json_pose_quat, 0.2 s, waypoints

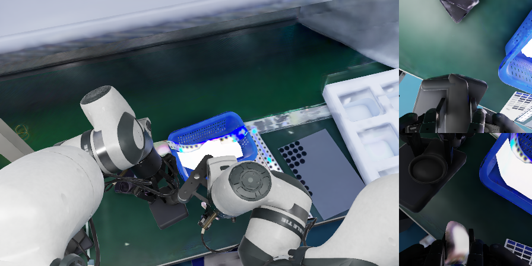R 258 40 157, 18 11 -98, 62 -78 3, 29. L 330 141 161, -39 -25 -89, 54 -84 0, 39. Camera 37 141 1045, 44 -13 -89, -29 -96 0
{"right": {"position": [0.258, 0.040, 0.157], "rotation": [0.022, -0.939, -0.327, -0.101], "gripper": 0.029}, "left": {"position": [0.330, 0.141, 0.161], "rotation": [0.067, 0.933, 0.271, -0.226], "gripper": 0.039}}

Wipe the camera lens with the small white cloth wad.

{"right": {"position": [0.258, 0.045, 0.166], "rotation": [0.014, -0.910, -0.397, -0.116], "gripper": 0.000}, "left": {"gripper": 0.000}}
